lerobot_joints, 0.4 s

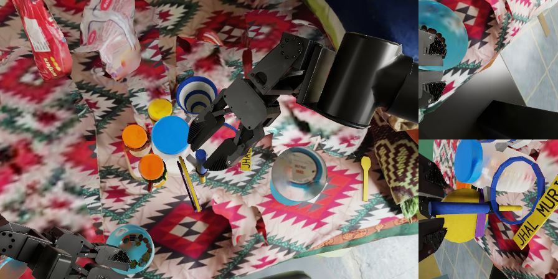R joints -64 -52 72 -109 147 -21 -63, 368 -31 219, -26 68 -69, -93 -36 0, 30. L joints -69 70 -112 -102 15 -25 -50, 216 175 67, -36 -61 -70, -82 57 -8, 7. Camera 158 6 865, 34 -8 -94, -23 -97 0
{"right_j1.pos": -64.0, "right_j2.pos": -51.9, "right_j3.pos": 71.7, "right_j4.pos": -108.8, "right_j5.pos": 147.4, "right_j6.pos": -21.1, "right_j7.pos": -63.3, "right_grip.pos": 36, "left_j1.pos": -69.4, "left_j2.pos": 70.1, "left_j3.pos": -111.9, "left_j4.pos": -102.4, "left_j5.pos": 14.8, "left_j6.pos": -25.3, "left_j7.pos": -50.3, "left_grip.pos": 8}

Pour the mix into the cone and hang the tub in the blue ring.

{"right_j1.pos": -64.8, "right_j2.pos": -53.2, "right_j3.pos": 71.2, "right_j4.pos": -108.9, "right_j5.pos": 146.6, "right_j6.pos": -20.6, "right_j7.pos": -64.7, "right_grip.pos": 38, "left_j1.pos": -70.9, "left_j2.pos": 72.1, "left_j3.pos": -111.3, "left_j4.pos": -105.6, "left_j5.pos": 16.3, "left_j6.pos": -23.1, "left_j7.pos": -52.3, "left_grip.pos": 0}
